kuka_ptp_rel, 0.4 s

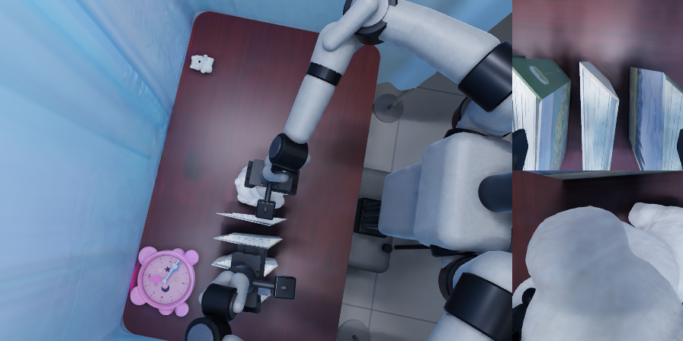R joints -75 27 -88 -108 44 55 -27, 331 11 163, -6 17 -98, 100 0 -6, 83. L joints -75 59 -77 -85 -1 -70 -83, 327 232 256, -34 -2 -94, -6 100 0, 88. Camera 349 113 1085, 3 -14 -99, -98 -18 -1

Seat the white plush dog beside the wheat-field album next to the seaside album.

R: PTP_REL {A1 0.08, A2 0.02, A3 0.07, A4 0.09, A5 0.13, A6 0.04, A7 0.17}
R: GRIP(90.0)
L: GRIP(89.7)
